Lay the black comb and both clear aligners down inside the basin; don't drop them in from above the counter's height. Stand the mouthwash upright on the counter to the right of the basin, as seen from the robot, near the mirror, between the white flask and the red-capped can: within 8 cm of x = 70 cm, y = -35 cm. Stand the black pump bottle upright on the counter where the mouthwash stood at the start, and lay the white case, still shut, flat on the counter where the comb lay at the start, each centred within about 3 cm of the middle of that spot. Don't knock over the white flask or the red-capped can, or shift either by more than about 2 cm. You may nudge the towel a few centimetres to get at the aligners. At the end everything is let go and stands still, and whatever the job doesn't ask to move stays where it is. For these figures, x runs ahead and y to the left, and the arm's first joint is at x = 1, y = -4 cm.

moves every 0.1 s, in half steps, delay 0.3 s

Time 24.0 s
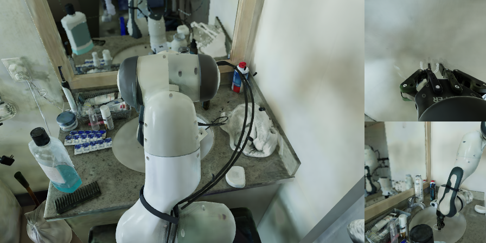C548 R495751430500599514431510428031e494593361

R507454501
R514414499
R523380498
R528356495
R529342490
R538342492503508500500
R546348495504516498500
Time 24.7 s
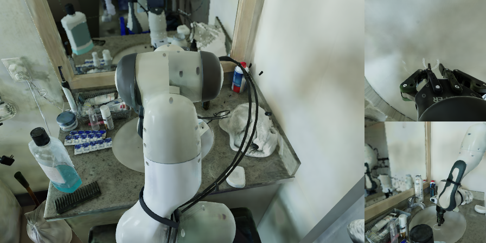C548 R497741431499599513431509428031e495587355

R561370505507530498500
R571390512508540499500
R575420519508546499500
R576440525510548498500
R574458530508550496500
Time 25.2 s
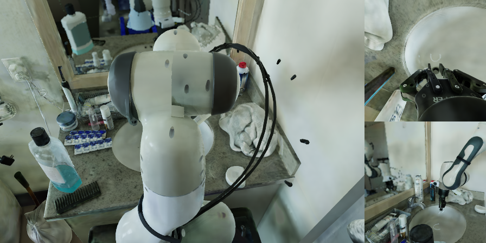C548 R505713433501599516424511436031e498575335

R574468536508550496500
R576472543508550496500
R578474547510550498500
R583478551508550496500
R586482554509550495500
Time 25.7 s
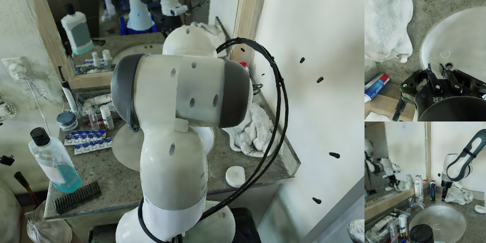C548 R519702435507598520408514463031e501572328

R592486559508550494500
R596492563508550494500
R598496567507550495500
R600500571507548495500
R579504561505536494500
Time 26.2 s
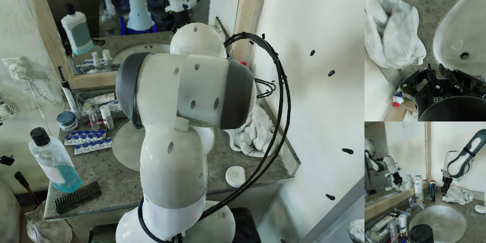C548 R532696441514596523401515496031e502573329

R581506563505534494500
R582508564505536494500
R576508559502530494500
R584510562502532494500
R588512566504534495500
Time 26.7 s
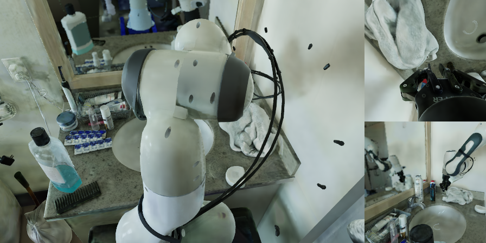C548 R546694448521595523404515524031e503575336

R581512565504532495500
R578524568504528495500
R573532569503522497500
R567536567503518497500
R561536561503514497500
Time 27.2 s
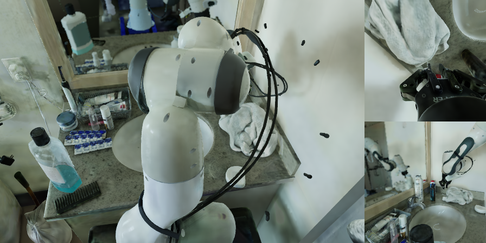C548 R559693455527594520412516544031e504579344

R549532554500510497500
R537532549500506497500
R528530544
R523530541
R522530536
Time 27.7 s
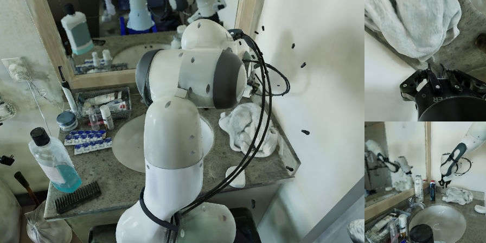C548 R569696461530593519417516554031e505585352

R520530535
R519528534
R519528534500500500500
R516526531
R512522526
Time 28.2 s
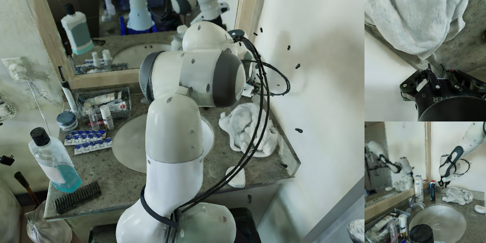C548 R572699464531593518418516555031e506588356

R509520523
R508518522
R506518521
R506518521
R506516518
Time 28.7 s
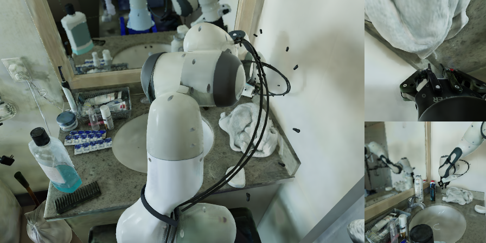C548 R573700466532593518419517556031e506590358

R505512512
R504506508
hold
hold
R500496497
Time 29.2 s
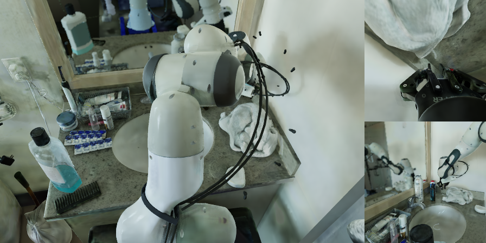C548 R574702468531593518419516556031e507592360

R498496496
R498498496
R497498495
R497498495
R497498495
R497498495
R497498495
R497498495
R497498495
R497498495
R498498496
R497498497
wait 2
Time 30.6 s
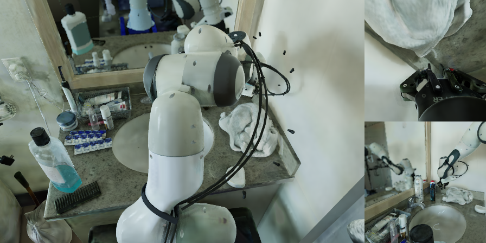C548 R574702469531593518418517555031e507593360

hold
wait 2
R500524500504498501500
R500544500509498502500
R500548503512496502500
R505552504512496502500
